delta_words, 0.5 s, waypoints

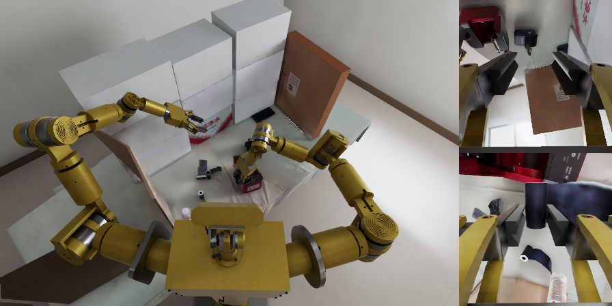R 29 1088 598, -20 96 20, 51 27 -82, 28. L -140 874 758, 57 75 33, -33 -16 93, 45. Camera 1255, -1 83 56, 100 1 0

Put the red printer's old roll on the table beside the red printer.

R left 81 down 82 away 22 tipaway 3 ccw 15 tipright 1 close 3 L open 1
